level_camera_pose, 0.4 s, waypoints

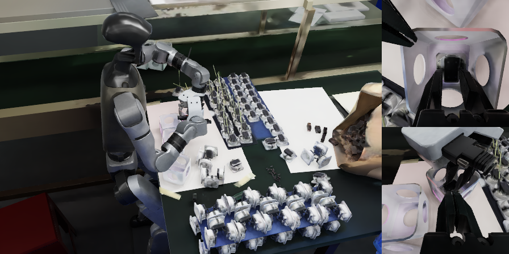R 8 850 967, -12 45 88, 99 -1 14, 0. L 7 896 1023, -19 95 -24, -75 2 66, 22. Camera 933, 0 69 73, 100 -1 0
R502713492488545588599499514000 L502724506481595476425502566022

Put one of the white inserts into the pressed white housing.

R502714491488547587599501512000 L502726505481595476425501566009
